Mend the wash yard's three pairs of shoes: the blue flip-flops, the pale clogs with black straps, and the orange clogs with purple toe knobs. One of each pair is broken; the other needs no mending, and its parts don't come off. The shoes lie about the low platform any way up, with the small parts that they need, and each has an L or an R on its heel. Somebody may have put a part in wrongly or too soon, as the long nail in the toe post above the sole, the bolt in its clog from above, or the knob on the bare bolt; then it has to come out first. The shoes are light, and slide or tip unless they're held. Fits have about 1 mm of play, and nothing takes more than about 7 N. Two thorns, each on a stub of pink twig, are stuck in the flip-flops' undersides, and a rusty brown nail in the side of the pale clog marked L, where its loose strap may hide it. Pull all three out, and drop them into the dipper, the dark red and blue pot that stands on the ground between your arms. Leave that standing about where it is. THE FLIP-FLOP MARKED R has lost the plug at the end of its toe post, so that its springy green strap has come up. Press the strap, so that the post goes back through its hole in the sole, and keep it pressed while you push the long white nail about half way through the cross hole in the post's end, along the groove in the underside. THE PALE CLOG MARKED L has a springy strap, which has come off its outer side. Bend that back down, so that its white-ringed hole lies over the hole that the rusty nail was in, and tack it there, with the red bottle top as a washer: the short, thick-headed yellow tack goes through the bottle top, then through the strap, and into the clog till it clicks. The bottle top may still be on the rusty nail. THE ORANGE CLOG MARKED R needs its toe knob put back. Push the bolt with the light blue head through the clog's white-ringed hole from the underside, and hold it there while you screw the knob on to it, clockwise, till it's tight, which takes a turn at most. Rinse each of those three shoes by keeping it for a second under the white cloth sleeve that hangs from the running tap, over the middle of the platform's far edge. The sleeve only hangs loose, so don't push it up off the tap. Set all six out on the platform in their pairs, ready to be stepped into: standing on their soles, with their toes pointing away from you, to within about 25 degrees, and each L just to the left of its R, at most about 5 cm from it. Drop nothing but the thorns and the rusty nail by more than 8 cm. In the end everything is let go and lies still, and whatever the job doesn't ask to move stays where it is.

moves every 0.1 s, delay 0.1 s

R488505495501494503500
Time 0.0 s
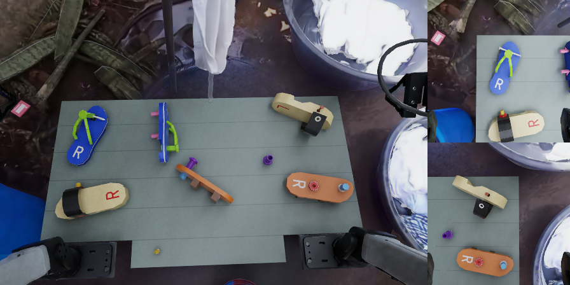C572 R589607308496588547600502505098 L400608302498588548600499506098

R476510490502488505500
R467513485504485507492
R460511481507482507492
R463509481506483506500
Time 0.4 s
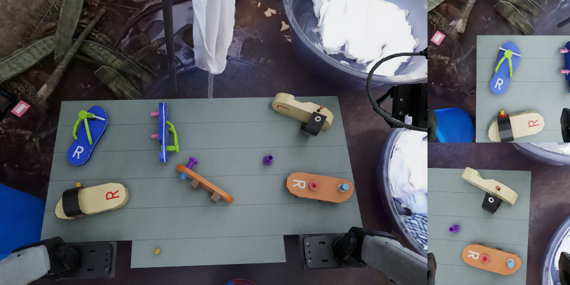C572 R582614304487588546599507514091 L400608302498588548600499506098

R463512481505483506493
R463515482505484506493
R464516480505484507500
R464515479505485507494
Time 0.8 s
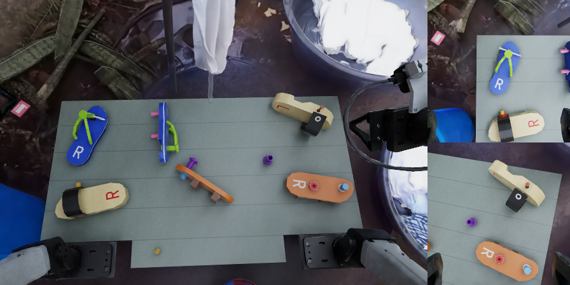C572 R571621298475585546595512530084 L400608302498588548600499506098

R463515479505484507494
R464515480504485507500
R465516479503486507493
R464516479503486507493
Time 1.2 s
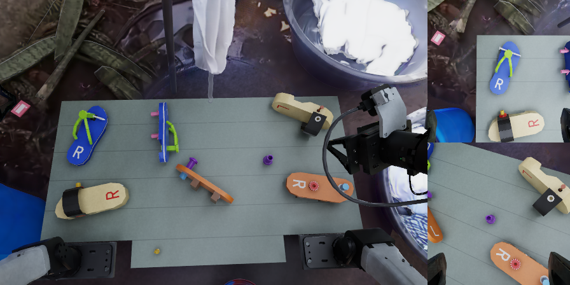C572 R560628292463582545588515546076 L400608302498588548600499506098

R465516479503487507500
R466516479503487506494
R466518479503487506494
R469517481502488505500
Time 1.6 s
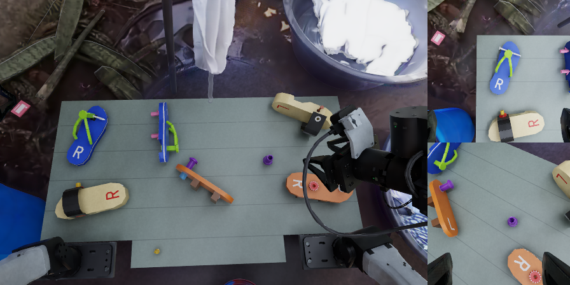C572 R548635286452578541578517561067 L400608302498588548600499506098

R470517481502488505493
R469517481503488505493
R469517480503487505500
R470519480501487504494
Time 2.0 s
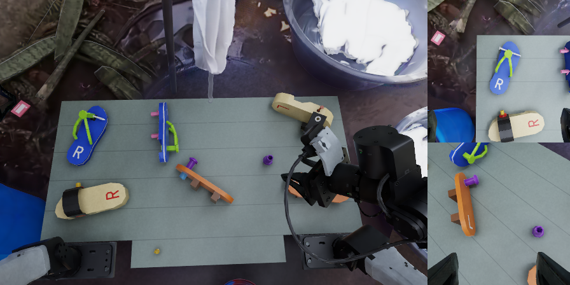C572 R537641280441573534565518574060 L400608302498588548600499506098

R470521481501487504494
R469523481500487503500
R479518485499491501500
R479516484499491502494
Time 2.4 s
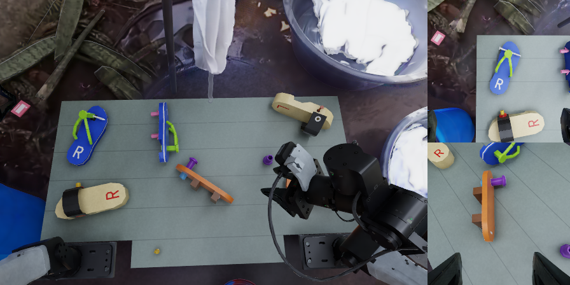C572 R527648274434571525552520583055 L400608302498588548600499506098

R475516482501488504494
R473515479501486505500
R473519476501485504494
R471519475501483505494
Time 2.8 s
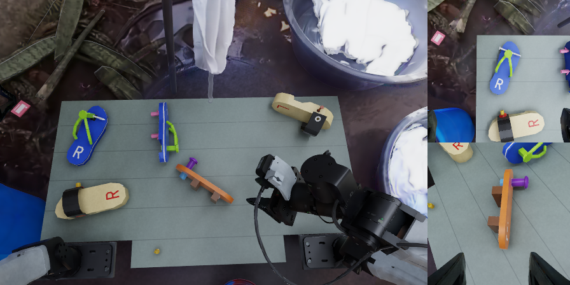C572 R518654269427566518540519590047 L400608302498588548600499506098

R475518476501484504500
R475519475501484503494
R472519474502482504494
R474519475502482504500
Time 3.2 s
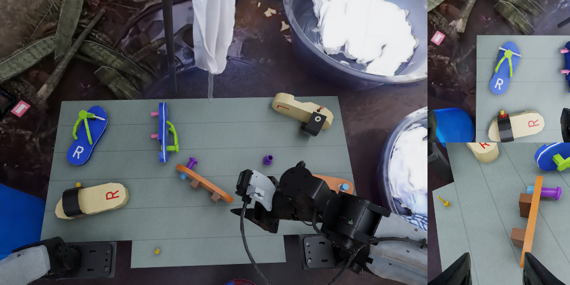C572 R508660263422562508524519595039 L400608302498588548600499506098

R476522474502481504495
R474522472503480505495
R477520473502481504500
R474516475503481505500
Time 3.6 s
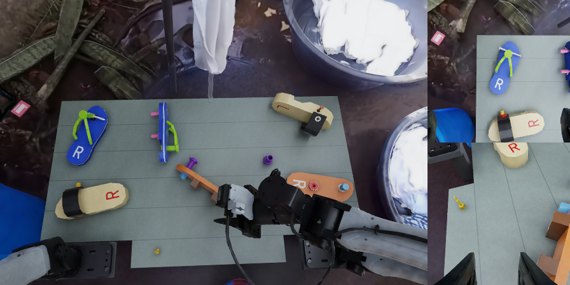C572 R499667257418557495506517598034 L400608302498588548600499506098

R467510478504481508500
R469506481504482507500
R468507481504482508500
R464507480505480511500
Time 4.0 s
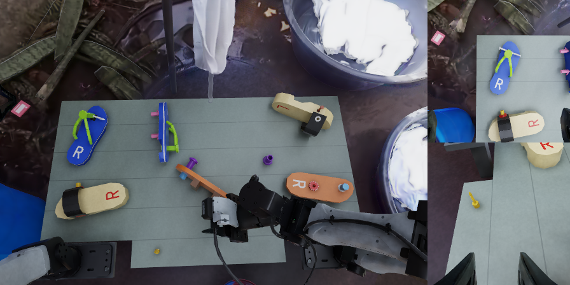C572 R491673252417553484490514599034 L400608302498588548600499506098

R468511478505480508500
R471516477505480507500
R468515477505479510500
R470514479504480510500
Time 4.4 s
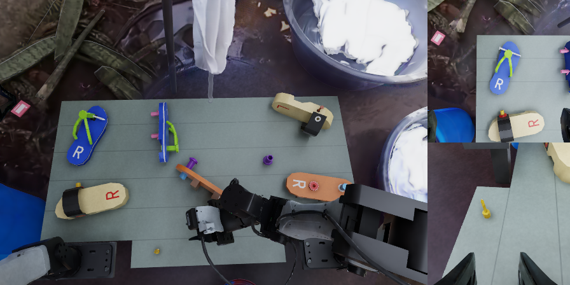C572 R482681247417548472473509596034 L400608302498588548600499506098

R474515480504481508500
R475512482504483508500
R476510483504484509500
R479508485503486508500
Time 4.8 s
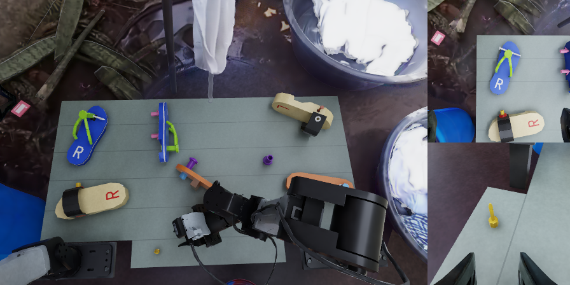C572 R475688243420546461459506591034 L400608302498588548600499506098

R485504487503489506500
R486502490502491506500
R487502492502493505500
R488504494502494504500
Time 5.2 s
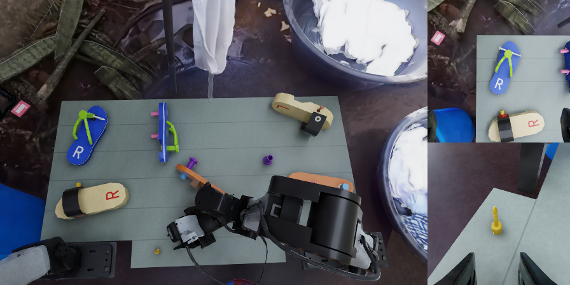C572 R473691241422544456453504588034 L400608302498588548600499506098

R489503494501495503500
R489503494501495504500
R489503493501495504500
R489504493501495503500
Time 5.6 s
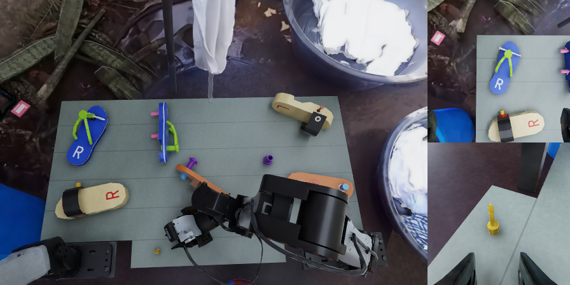C572 R471694241422544455452503588034 L400608302498588548600499506098

R490500493501495503500
R491498494501496503500
R493497494501496503500
R494498494501496503500
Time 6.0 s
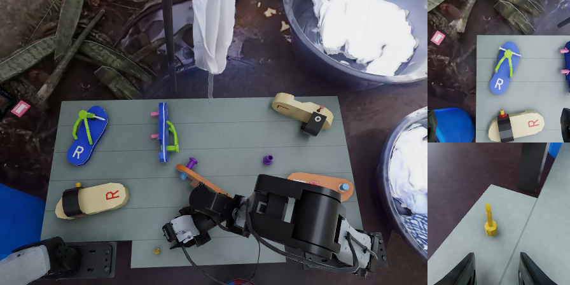C572 R470694241422544455451503587034 L400608302498588548600499506098

R494498494501496503500
R494498494501496503500
R495498495501497502500
R497498497
R499499498
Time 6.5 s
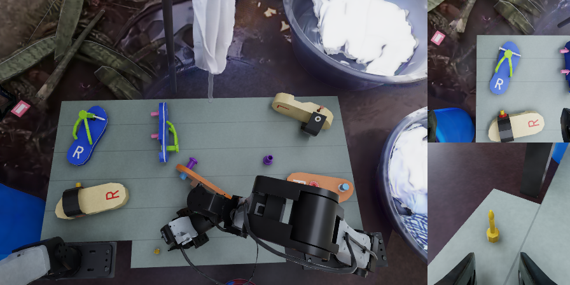C572 R469694240423543453448501586034 L400608302498588548600499506098

hold
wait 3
R496504499501501499500
R491507498502502498500
R488509496502502497500
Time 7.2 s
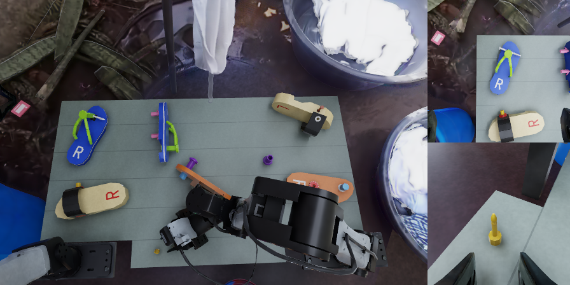C572 R468694239424543452447501585034 L400608302498588548600499506098

R489509496502502498500
R490507497501502498500
R492506497500502498500
R494504500500503499500
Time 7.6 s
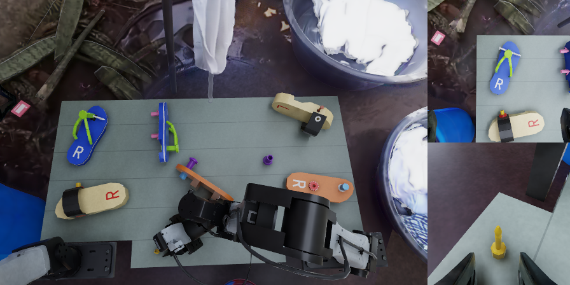C572 R465696236425545452446500584034 L400608302498588548600499506098

R494504500
R494504499500502499500
R492503498
R492502499500501501500
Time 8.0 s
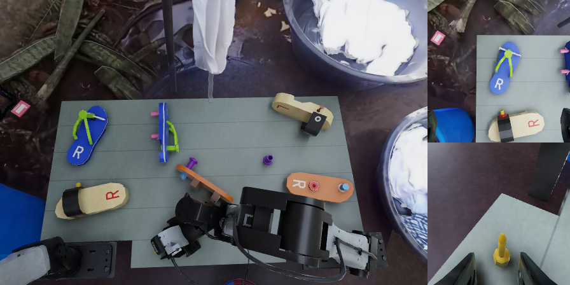C572 R463697234425545451445499584034 L400608302498588548600499506098

R495503500
R498502502
R498500503
R497499503
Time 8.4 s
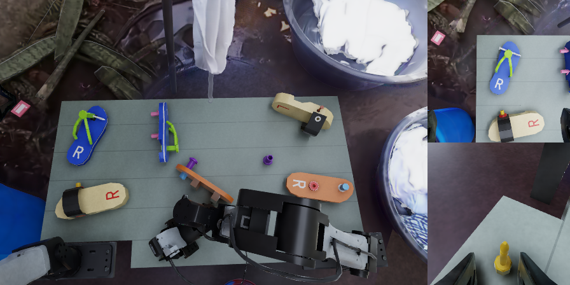C572 R463698234426545451445499583034 L400608302498588548600499506098

R498499503
R498500503
R499500502
hold
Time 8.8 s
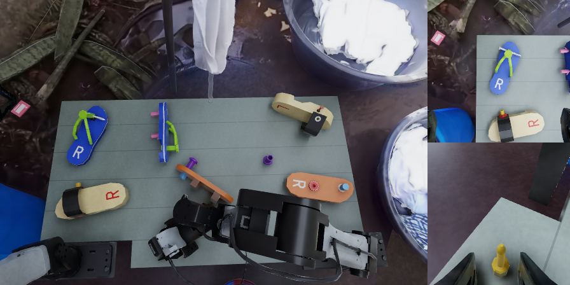C572 R462698234425545452446499584034 L400608302498588548600499506098

hold
R500501501500501499466
R500500500500500500466
R500500500500500500489
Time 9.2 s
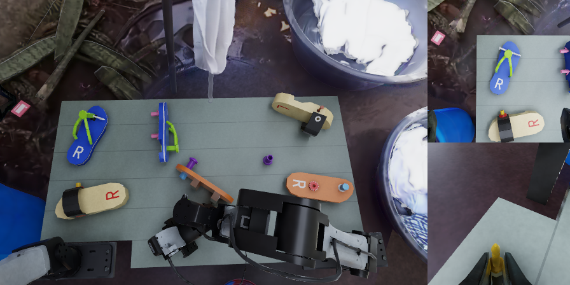C572 R462698234424545453447499585012 L400608302498588548600499506098

R501501499500500500489
R501500499500500500489
R501500499
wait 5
R505493500501500499490
R510485500503499499490
R515480507506501496490
R515475515509502496490
R518476520513503494490
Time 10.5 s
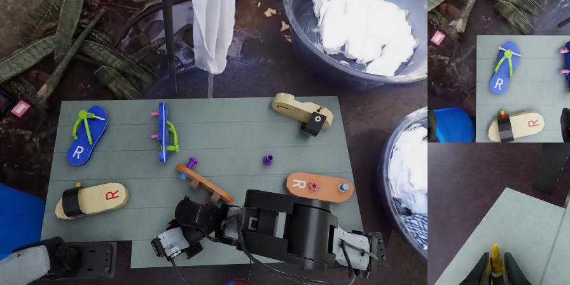C572 R467697234429553454447504585012 L400608302498588548600499506098

R523480523515503491490
R529486524516503489490
R531489526517502488490
R530488526517502487490
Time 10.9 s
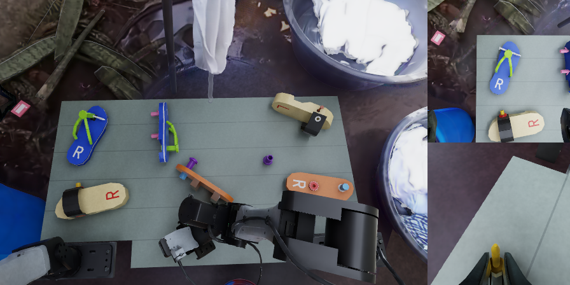C572 R479696237441571462450505586012 L400608302498588548600499506098

R527486526517502488490
R522483527517501490490
R518482527517501490490
R518483525517501489490
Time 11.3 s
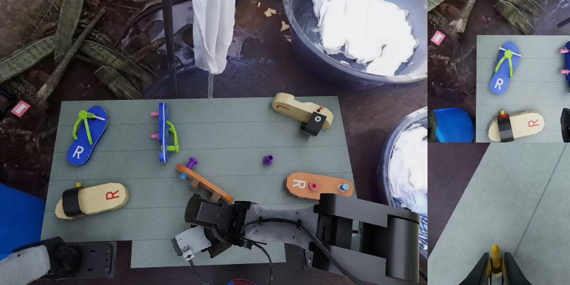C572 R492696241460587472452506587012 L400608302498588548600499506098

R518483523517500489490
R520484522516500489490
R522486522516500488490
R523486521516501487490
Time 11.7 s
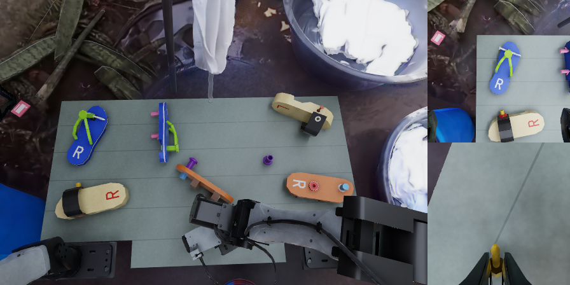C572 R504695247480597484455505589012 L400608302498588548600499506098

R523486521516501487490
R523489520515501486490
R525493519514501485490
R525494519514502485490
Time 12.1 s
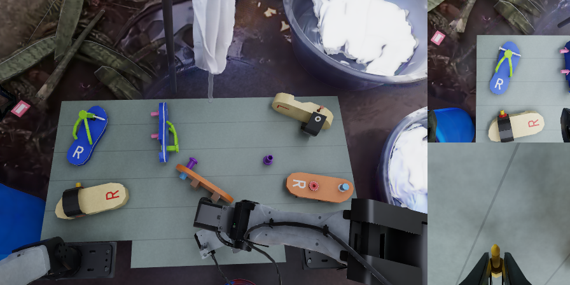C572 R516695250501600497456504590012 L400608302498588548600499506098

R527495518514502484490
R530496518515502483490
R530497518514502482490
R519497515511501488490
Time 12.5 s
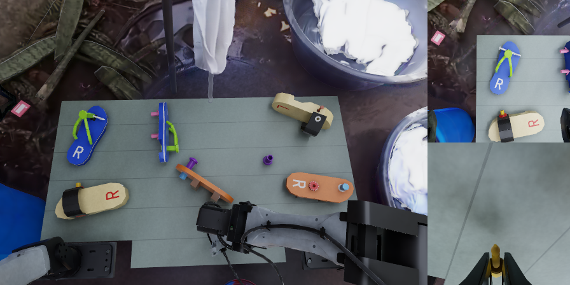C572 R528694254522597508458502591012 L400608302498588548600499506098

R516499512509501490490
R516499508507500491490
R519500506505500490490
R518501505504500491490
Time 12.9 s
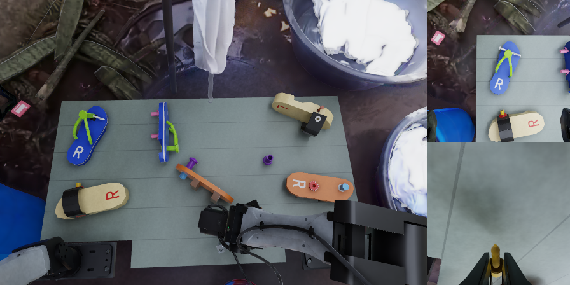C572 R533695256532594514459500591012 L400608302498588548600499506098

R514500504503500493490
R512503503503500494490
R510505503502500495490
R509508502502500495490
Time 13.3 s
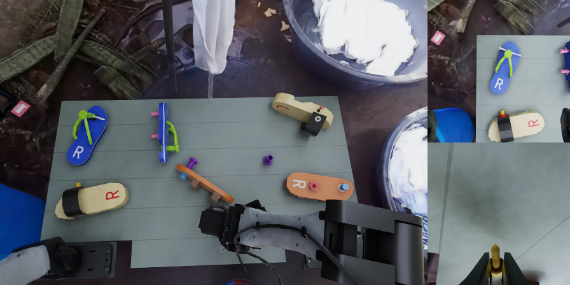C572 R535696257537592516459500591012 L400608302498588548600499506098

R507507502501499496490
R506506502501499497490
R504506502
R503506502
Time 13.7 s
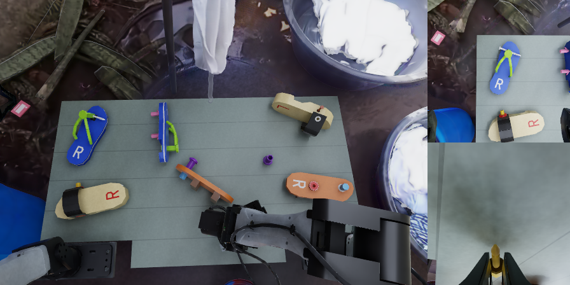C572 R536698257538591516459500591012 L400608302498588548600499506098

R504504501
R504502501
R503500502
R503500502
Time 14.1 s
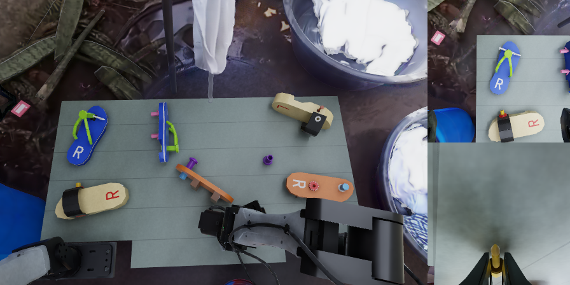C572 R536699257539591517459501591012 L400608302498588548600499506098

R504500502
R504500502
R504500501
R503500501
R503500500
R503500500
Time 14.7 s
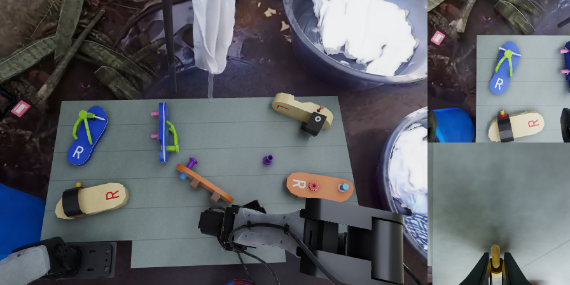C572 R536699258539590517459500591012 L400608302498588548600499506098

R503500500
hold
hold
hold
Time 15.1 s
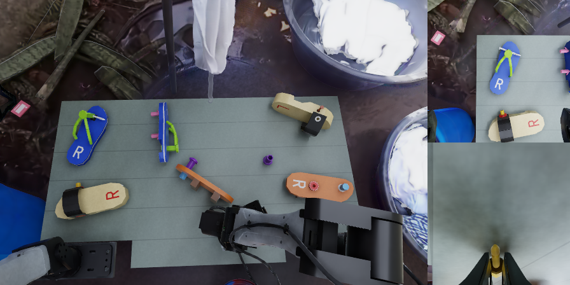C572 R537699258540590518459500591012 L400608302498588548600499506098

hold
R500500500500500500516
R500500500500500500516
R489494500500501504513
R479488500500501507500
R475479498499501508500
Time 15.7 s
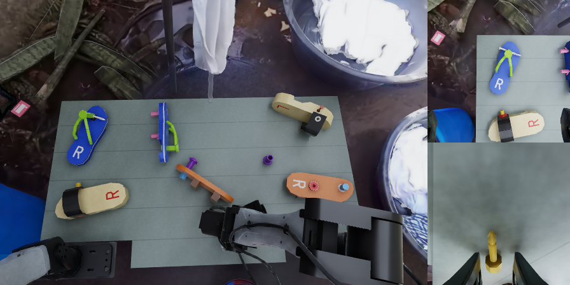C572 R537699258541590517459501591027 L400608302498588548600499506098

R470470496499501509500
R472462505500501509500
R475458515500501509500
R483464528501504511509
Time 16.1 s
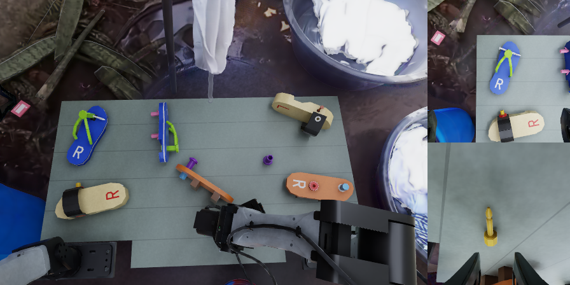C572 R533690258540590517458501591027 L400608302498588548600499506098

R489470538501506512509
R494475541501507511505
R497477542500507511508
R498478544500508512508
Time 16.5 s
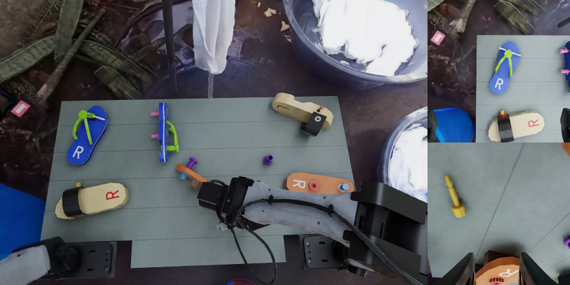C572 R534684270535593512468499595039 L400608302498588548600499506098

R499478545500509513500
R494482532501505512500
R494484531501505511508
R496486536501507511508
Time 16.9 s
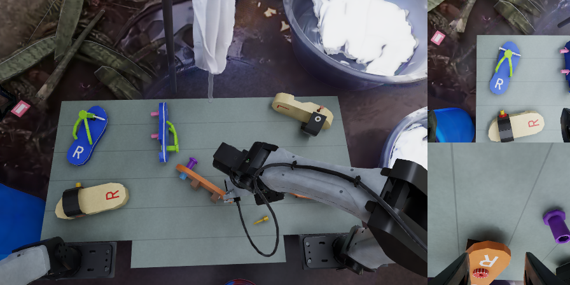C572 R538681280531595508478499597047 L400608302498588548600499506098

R500486545501510511500
R497488535501507510500
R497488534501507510508
R498489537500508510508
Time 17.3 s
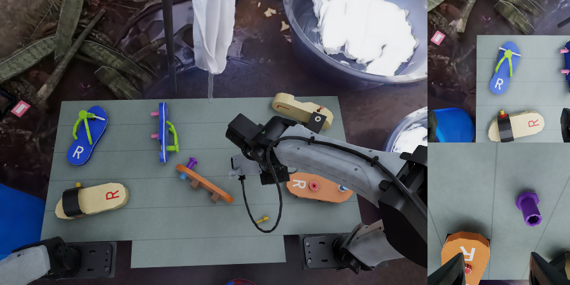C572 R541679291526596506488497599054 L400608302498588548600499506098

R501488545500510511500
R499491534500507509500
R500491533500507509508
R501491537500508509508
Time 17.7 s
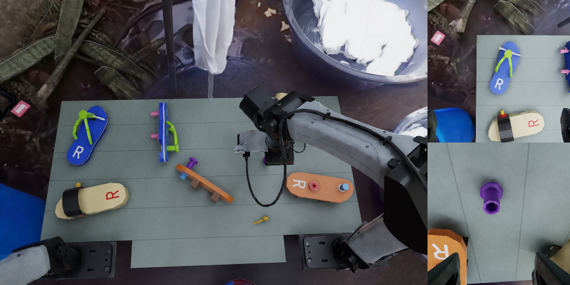C572 R544677302520598504499496600062 L400608302498588548600499506098

R504490544501511510500
R502491534501508509500
R502491533501508509500
R502491537500509510500
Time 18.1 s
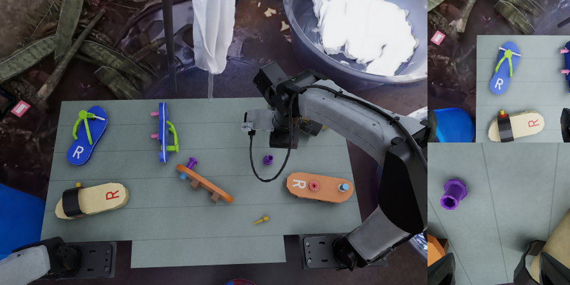C572 R547675313515599503510496599065 L400608302498588548600499506098

R505491546501511511500
R503492536501509509500
R503492535501509509500
R503492537501510509500
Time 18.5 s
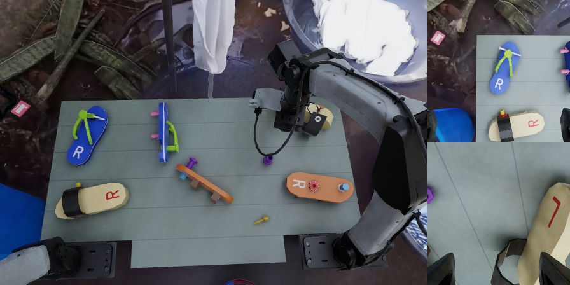C572 R550674324509600501522497598065 L400608302498588548600499506098

R506492546502513510500
R505493535502510508500
R505497532502509507500
R504498529502508506500
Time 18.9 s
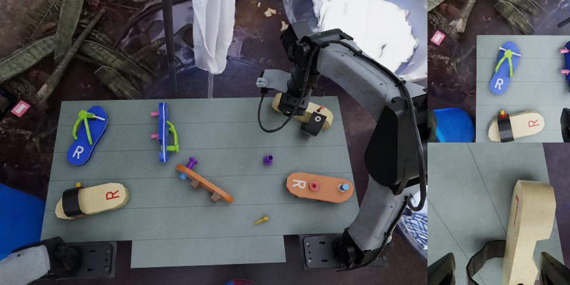C572 R554674335504600501531498595065 L400608302498588548600499506098

R504500530503508506500
R506500527502508505500
R503498521502507504500
R500500514501505504500
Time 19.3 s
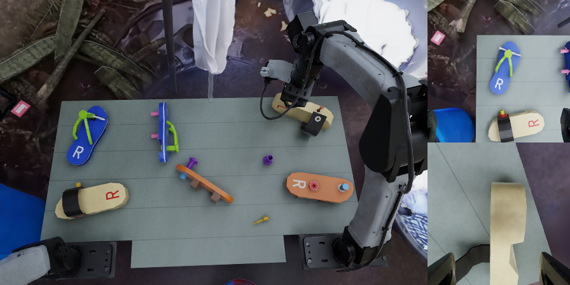C572 R556676342503600502536497593065 L400608302498588548600499506098

R498503508501504504500
R498504506500504503500
R499506505500504503500
R499507505500503503500
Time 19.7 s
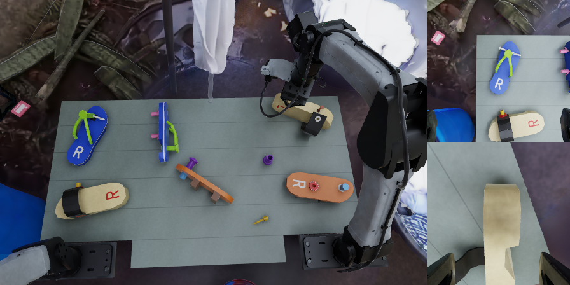C572 R556677342503600500537499593065 L400608302498588548600499506098

R499508505500503503500
R500508503499503503500
R500507502499503503500
R500505502499503503500
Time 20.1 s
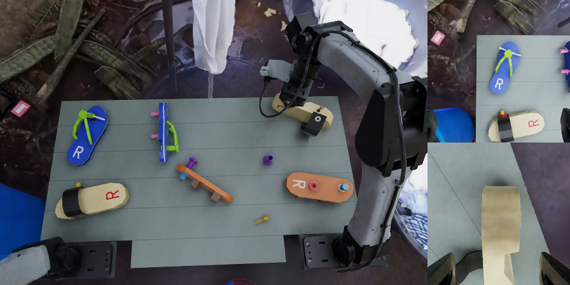C572 R556679343503600500537499593065 L400608302498588548600499506098

R499503503500503503500
R499503503500503503500
R500503502500503503500
R499503502500503503500
R500502501499503502500
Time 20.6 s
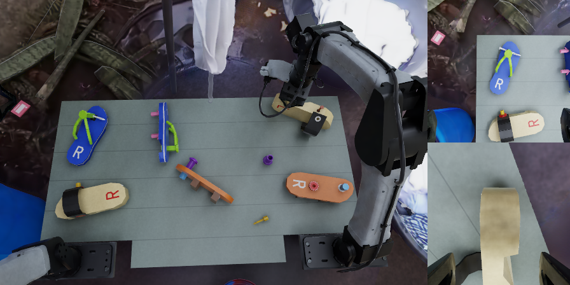C572 R556679343502600501537499593065 L400608302498588548600499506098

R500502500
hold
R499498501
R499498502
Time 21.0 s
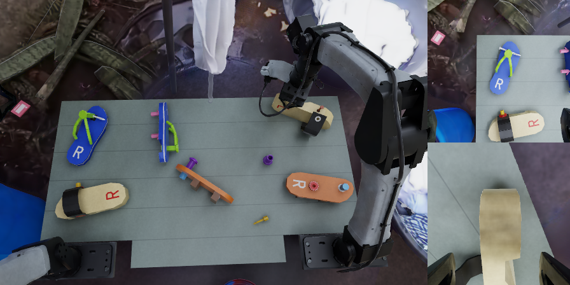C572 R556680343500600499539501592065 L400608302498588548600499506098

R500498502
R500498502
R500498502
R500498502
R500498502
R499498503
R499498502
R500498502
hold
